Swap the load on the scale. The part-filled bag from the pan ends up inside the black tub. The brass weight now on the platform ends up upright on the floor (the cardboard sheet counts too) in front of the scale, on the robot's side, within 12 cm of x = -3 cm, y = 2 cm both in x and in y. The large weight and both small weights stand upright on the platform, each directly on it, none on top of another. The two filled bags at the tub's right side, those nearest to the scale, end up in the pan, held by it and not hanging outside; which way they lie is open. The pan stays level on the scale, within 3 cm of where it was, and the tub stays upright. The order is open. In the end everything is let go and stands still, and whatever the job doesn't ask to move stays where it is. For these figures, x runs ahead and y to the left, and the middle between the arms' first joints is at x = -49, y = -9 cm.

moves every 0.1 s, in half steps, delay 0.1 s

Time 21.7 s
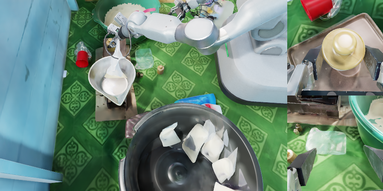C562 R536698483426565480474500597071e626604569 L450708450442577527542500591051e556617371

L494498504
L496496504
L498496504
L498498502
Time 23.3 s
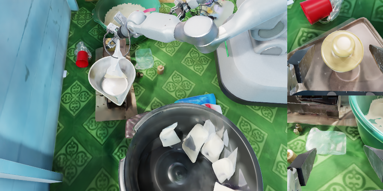C562 R536698483426565480474500597071e626604569 L449707451442576528543500591078e555616371

L518476490
L538452482
L552450486
L562460496
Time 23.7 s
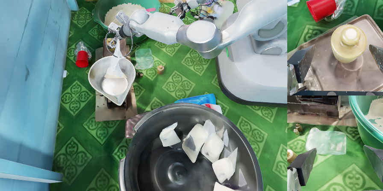C562 R536698483426565480474500597071e626604569 L453702446441576526541501591078e557616364

L568482494
L570498492502500500500e518498450
L572508490502498498500e520498456
L570512488500498498500
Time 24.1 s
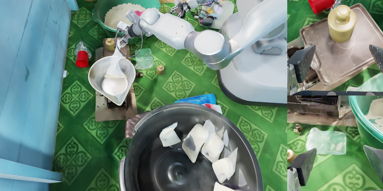C562 R536698483426565480474500597071e626604569 L467699442441576526540500591078e562617351

L568514488
L570516488502498500500
L570514486
L570516486500498498500
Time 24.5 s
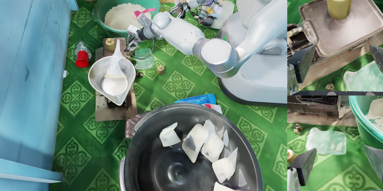C562 R536698483426565480474500597071e626604569 L478702439440576525538500592078e567618345

L568518486
L566522486502498500500
L562530482
L562538480500498498500
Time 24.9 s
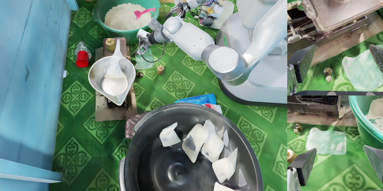C562 R536698483426565480474500597071e626604569 L491705435439576524536499593078e573620339

L552544478500494498493
L546550478500492498493
L538558476500494498487
L530562474498494500490
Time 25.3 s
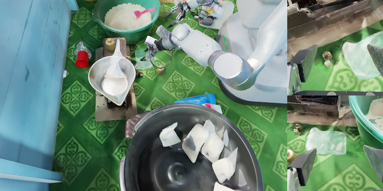C562 R536698483426565480474500597071e626604569 L500714431439576522532499595071e579624337

L522566472498492500487e530530506
L520568476500492498491e530532510
L512544484500496498494
L508536486498496500491
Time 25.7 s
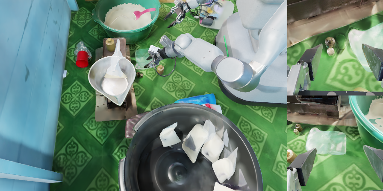C562 R536698483426565480474500597071e626604569 L504726426438576519528499596058e584628338

L506536490500496500492
L512544486500496498494
L506526488
L506520492500498500492
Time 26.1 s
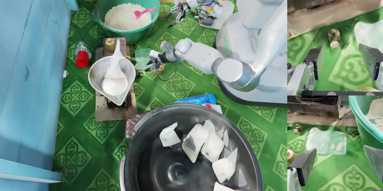C562 R536698483426565480474500597071e626604569 L506732423438576517525499597050e585631339

L504520496500498500492
L506522494500498500494
L504518496
L506518494
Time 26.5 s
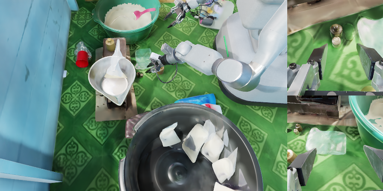C562 R536698483426565480474500597071e626604569 L506736422437576516524499597042e586632340

L506516496
L504516496500498498500
L504514496
L502508498
